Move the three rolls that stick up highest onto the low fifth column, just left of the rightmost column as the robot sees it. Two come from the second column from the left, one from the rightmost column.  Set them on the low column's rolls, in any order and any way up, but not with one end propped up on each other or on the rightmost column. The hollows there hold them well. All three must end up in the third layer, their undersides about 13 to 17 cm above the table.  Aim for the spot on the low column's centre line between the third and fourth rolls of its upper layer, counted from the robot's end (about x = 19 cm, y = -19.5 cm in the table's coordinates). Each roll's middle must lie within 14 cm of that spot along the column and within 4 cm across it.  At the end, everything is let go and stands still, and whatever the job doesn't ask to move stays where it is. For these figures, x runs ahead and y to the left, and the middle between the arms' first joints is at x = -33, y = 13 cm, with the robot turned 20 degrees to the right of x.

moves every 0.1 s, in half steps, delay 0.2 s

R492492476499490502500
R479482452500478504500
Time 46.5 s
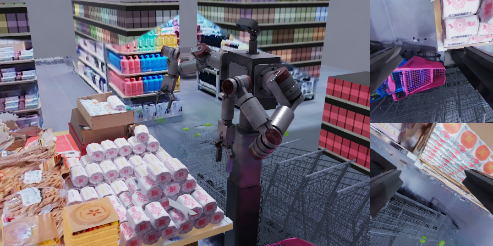C519 R459669808472596490415481549082e477624862 L539666590497600502465497594082e578620562

R466470413499464508500
R457462386498454510500e444478422
R452466371497452509500e451476424
R450472370496452511500
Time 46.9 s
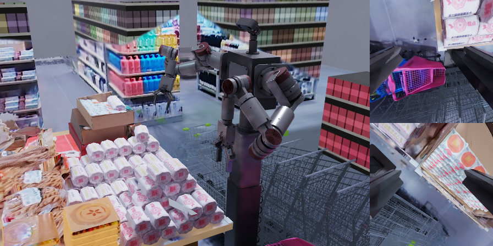C519 R455665792472595484406477527082e471624852 L539666590497600502465497594082e578620562

R454496372497454509500
R455512374498456510500
R460520389499464508500
R465520404498470506500e505526436
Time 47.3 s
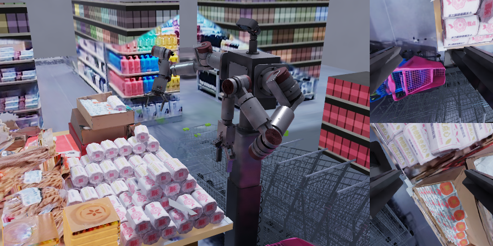C519 R445664766474592472404471493082e465623838 L539666590497600502465497594082e578620562

R474516433499478504500e510530444
R488516453499486502500
R493508478499494502500
R495502496
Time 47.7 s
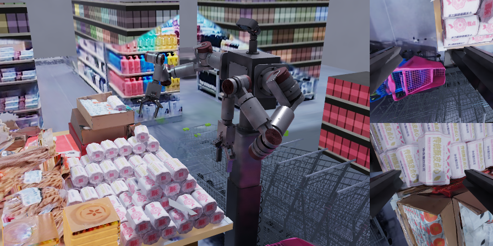C519 R440667751476591466408468478082e465626829 L539666590497600502465497594082e578620562

R496500500
R496500500
R495500502
R495498502
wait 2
R493522495
R485544490
R483558487
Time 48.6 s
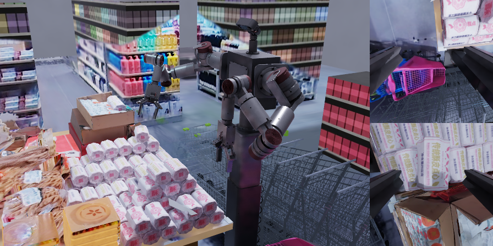C519 R439668749476591466408467477082e466628828 L539666590497600502465497594082e578620562

R482560485e526536488
R487556484e525536484
R494552483
R493544485
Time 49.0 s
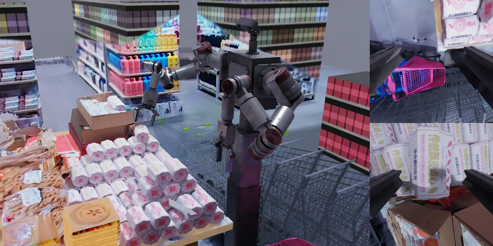C519 R435680747476591466408467477082e469633828 L539666590497600502465497594082e578620562

R492540486
R493532489
R495524492e514516486
R498512495500500500460e511512487
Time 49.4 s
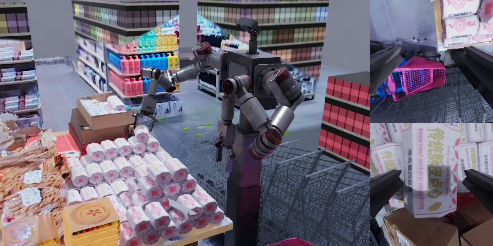C519 R433688744476591466408467478082e472637826 L539666590497600502465497594082e578620562

R503506499501500498460
R500502500501500498460
R500500500500500500460
R500500500500500500460
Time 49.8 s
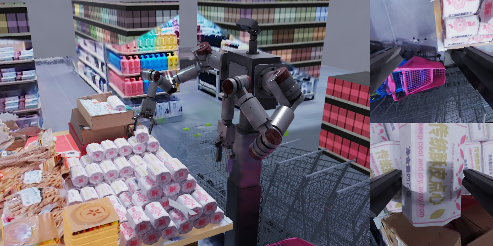C519 R433689743476591466408468478079e473638825 L539666590497600502465497594082e578620562

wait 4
R500474500 L491498507500510506500
R500450500 L482498513498520512500
R483450460497494508490 L471498521497532518500e518484485
R468460420495488513490 L462496528497542525500e526482482
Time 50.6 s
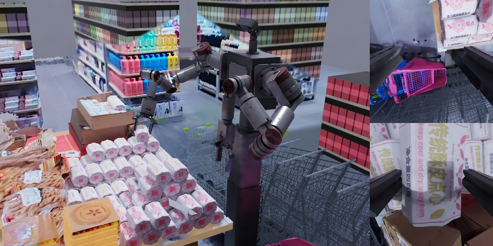C519 R433686744477592468408469477079e473637822 L537665590493600501472497596082e579620561

R464482391494484515490e504492420 L460494528497546526500
R459498380493484514490e512498415 L459496530497546526500
R464506373493484514490 L458498532497544526500
R461504375492484516490 L458498533497546526500
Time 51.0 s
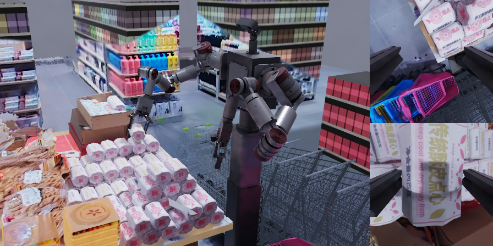C519 R425683725472588462414459469079e472634811 L528664597475597504507497600082e583620559

R460514385493486514490 L458502533497546525500
R460528396495488513490 L458504533499544525500
R466550430497492508490e526496441 L459508536499544525500
R470562459e527502457 L459512536497544525500
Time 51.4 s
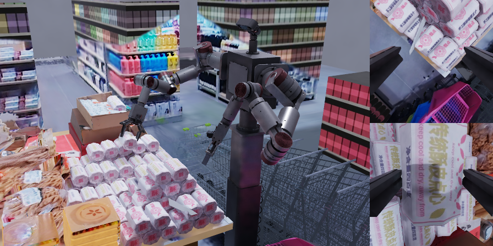C519 R416687702467583455422449463079e474632797 L518664604459590514542505591082e590624560

R482556480 L456516539497546525500
R490538488 L455518541499546525500
R495516492 L455520541499544525500
R500502496 L453522540499544525500
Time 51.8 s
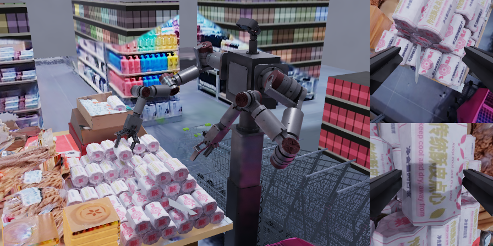C519 R411699698466583455424448462079e478631790 L509665613449582528569519569082e597630562

L459520536501538522500
L465516532500532517500
Re511506493 L474512524500524511500
Re514508492 L481506516502514507500
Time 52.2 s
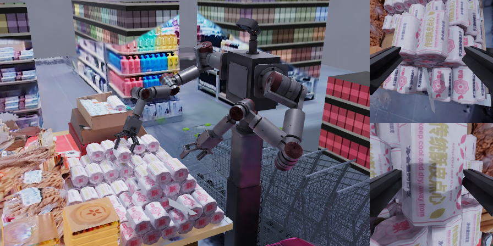C519 R411699697467583455424448462079e478631789 L500669620447574542582534546082e600635565

L490502509500506504500
hold
hold
hold
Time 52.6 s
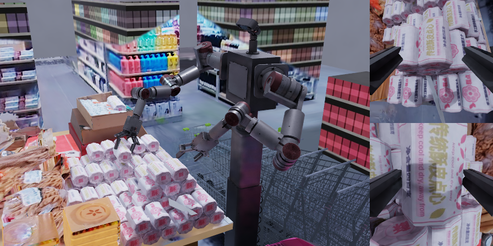C519 R411699697467583454424448462079e479631788 L497670622447572546584536541082e599636566

hold
hold
hold
hold
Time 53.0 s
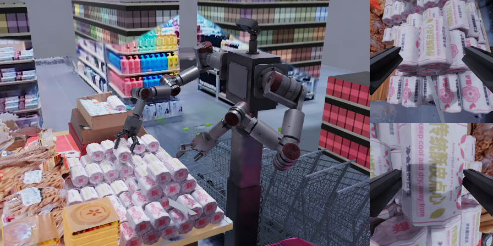C519 R411699697467582454423448462079e479631788 L497670622447572546584536541082e599636566

hold
R500516500 L495518502
R500532500 L489538507500498500500
R500532500 L484550513
R500526500 L481552516500498500500
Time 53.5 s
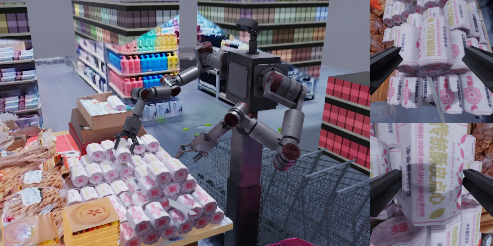C519 R410701697466582454424447462079e480631788 L496673622446571545583536541082e598637567

R500514500500500500514 L480544520
R502504501500500500505 L480536520
L478530520
L479528518
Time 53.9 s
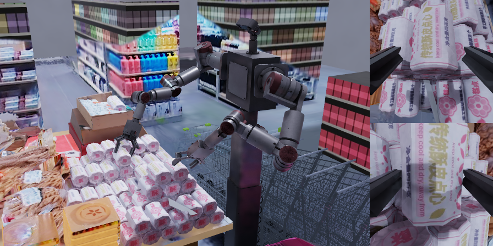C519 R410704696466582454424447462080e481632787 L492683626446571545583536542082e597641571

Re511504493 L484520515
Re512504492 L487514512
R503504499 L493508506500500500460
L497502501502500501460
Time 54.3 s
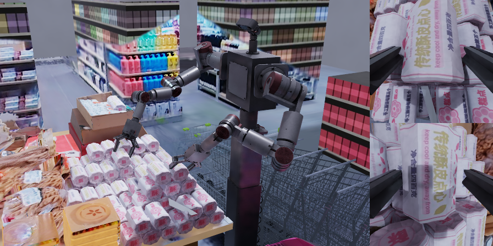C519 R410703696466581453424447463081e481632787 L488687629446571545583536542082e595644574

L500500500500500500460
L500500500500500500460
L500500500500500500460
hold
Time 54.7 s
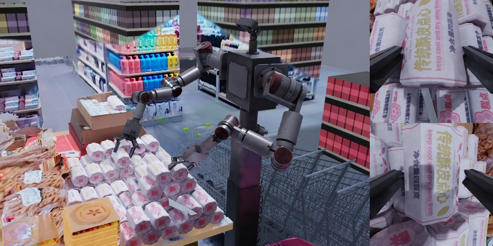C519 R410703696466581453424447463082e482632787 L488687629446571545583536543079e595644575

hold
hold
hold
R509484510 L506476502
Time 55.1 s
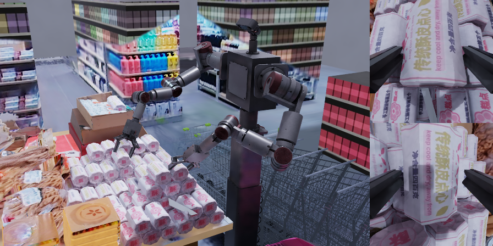C519 R410703696466581453424447463082e482633787 L488687629446571545583536543079e594643574

R516470519 L511450506
R521448529 L499438532
R523428536 L484434556499500504490
R526406546 L460456590497502508490
R527396553 L444480610497502509490
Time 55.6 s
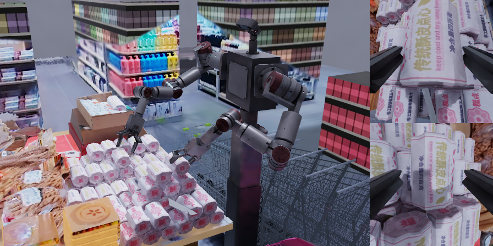C519 R415692700467582453424447462082e482636792 L489678635447572544583535543079e588643576

R534410575 L437490619497502509490
R541426592 L433492618497502509490
R545444604e503526555 L422496612497502509490
R548450607e503522556 L414500607496502511490
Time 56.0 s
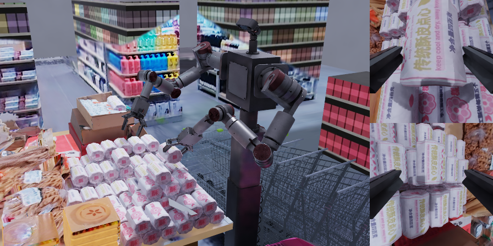C519 R423673715466582453425447462082e480638800 L477677657443571542581541541079e574645588

R550454608 L406506597495502513490
R547452609 L403512590495502513490
R540458594 L402512587495502513490
R534464581 L402512587495502513490
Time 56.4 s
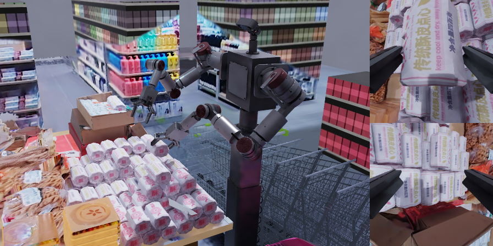C519 R433662736466582453424447462082e479641810 L458679676438567540578549539079e560643605

R525474558 L417524585496502511490
R517482540 L432538579499500508490
R508492520e490492526 L455552571
R500498506e489492524 L470554564
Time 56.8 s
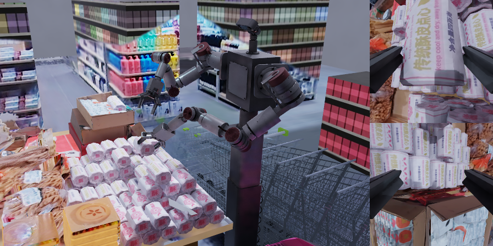C519 R440656749466582453424447462082e477640817 L439688693433564538574555538079e552638622

R497500503 L481544546e483476545
L487528534e484476530
L491510514
L497498508
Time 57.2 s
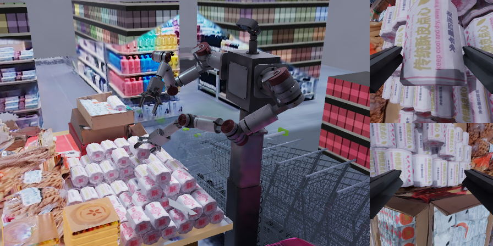C519 R440657750466582454424447462082e476639820 L435696701433564538574555538079e549635631

L499496504
hold
hold
L499514502
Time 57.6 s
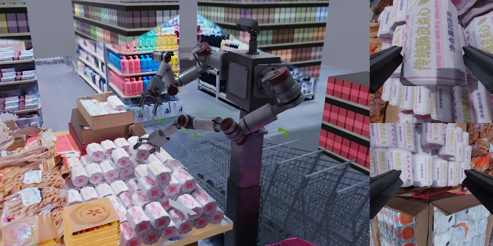C519 R440657750466582454424447462082e476639820 L435697701433564538574556537079e549634633

L500530500
L501530503
L501526503
L501514503500500500514e496492500
L502504501e493492495
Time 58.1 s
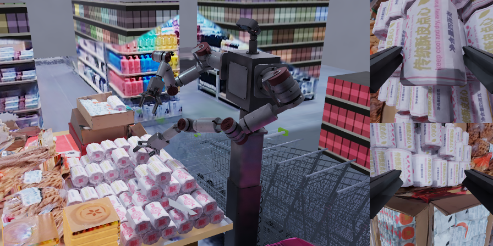C519 R440657750466582454424447462082e476639820 L435702701433564538574555538079e549634634

hold
L499500497
L498500499
hold
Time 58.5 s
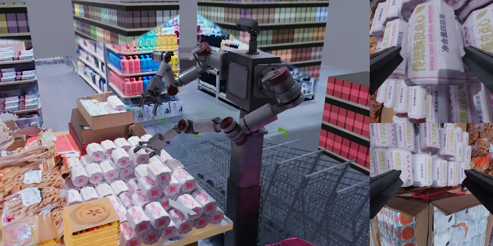C519 R440657750466582454424447462082e476639820 L435702702433563538574556538081e549634634

hold
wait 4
L515490493
L531476486
L543454469
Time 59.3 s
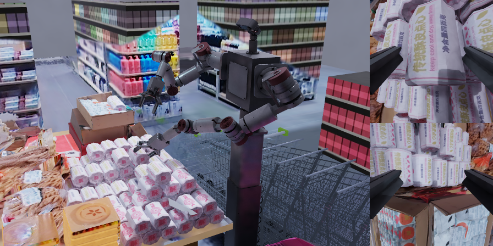C519 R440657750466582454424447462082e476639820 L436700703433563539574556538081e549635631

L553432462
L556416442499500497500e506498402
L556408429e503484399
L543424401502500494500
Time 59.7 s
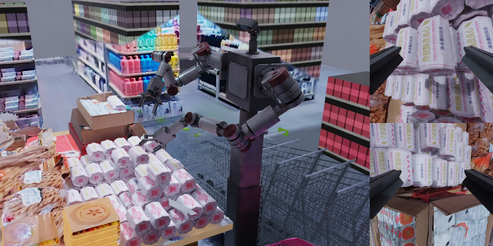C519 R440657750466582454424447462082e476639820 L447687696434564539575555537081e552637616

L536444381504500489500
L532456367506498485500
L532456369507498488500
L532458369507498488500
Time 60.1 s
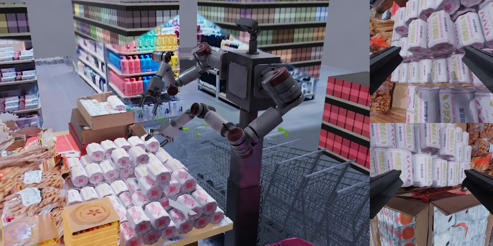C519 R440657750466582454424447462082e476639820 L456674675439567542579549538082e555632595

L532458369506500485500
L534466368507498488500
L538474369506498489500
L548502371504498489500
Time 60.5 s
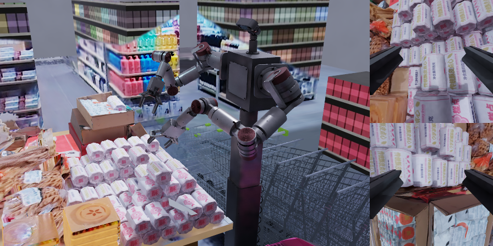C519 R440657750466582454424447462082e476639820 L462665649445570545583540539082e563625576

L554516373506498489500
L552528389505498491500
L547532402503496492500
L536526432502498494500
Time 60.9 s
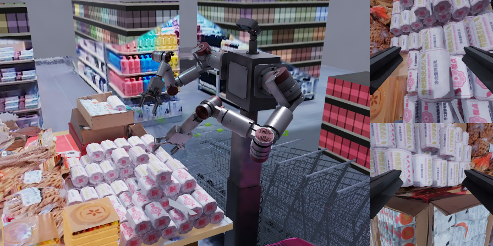C519 R440657750466582454424447462082e476639820 L473666625449572548585534539082e575621564

L524518453
L512508479
L505504491
hold
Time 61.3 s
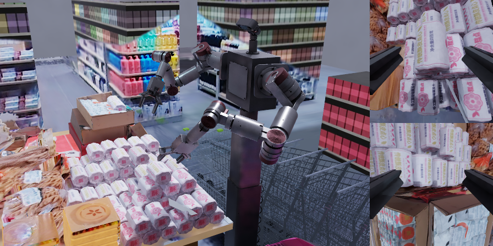C519 R440657750466582454424447462082e476639820 L478670615451572548586532540082e582620561

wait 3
L488518508
L479534516500498500500
L474546524
L473548526
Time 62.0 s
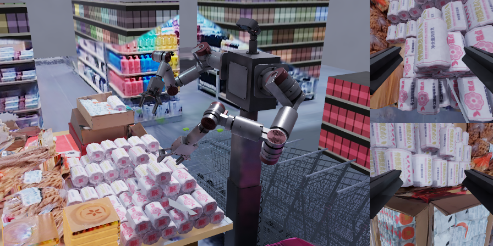C519 R440657750466582454424447462082e476639820 L475674616450572548586532541082e581622562

L475542527
L478536526
L478532524
L479530522
